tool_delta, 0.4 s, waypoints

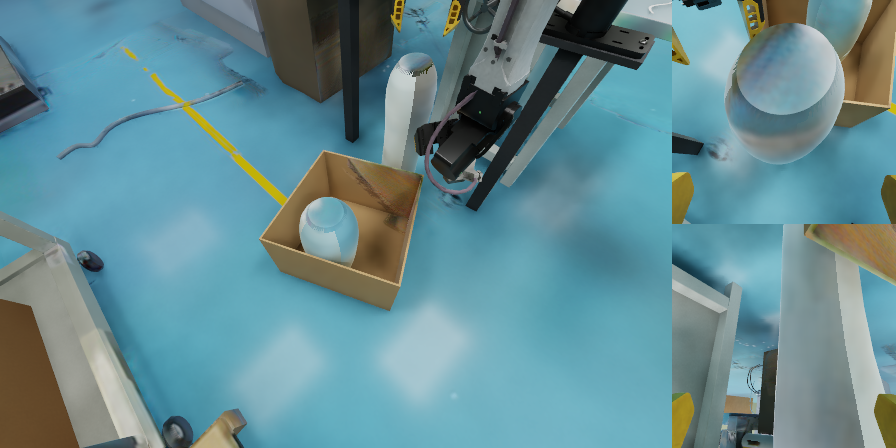R 221 485 495, -7 77 64, -99 2 -13, 94. L 173 339 697, -19 74 -64, -97 -2 26, 94. Camera 870, -6 87 50, 100 7 0

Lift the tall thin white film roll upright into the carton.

R432519461480454483499 L500500500
